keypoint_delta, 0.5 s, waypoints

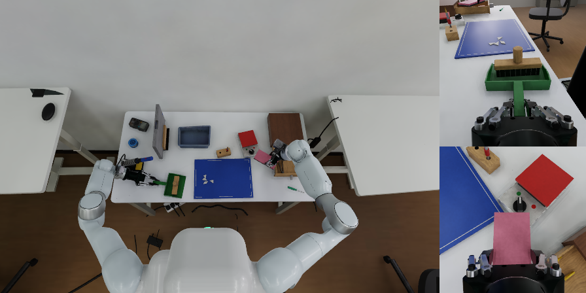R 293 1294 490, -28 94 18, 53 -1 85, 65. L -337 1353 368, 83 54 -12, -14 0 -99, 18. Camera 1375, 1 91 40, 100 -2 0

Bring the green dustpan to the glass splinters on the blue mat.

R571501496516499574554499489 L500500500502500518497500482
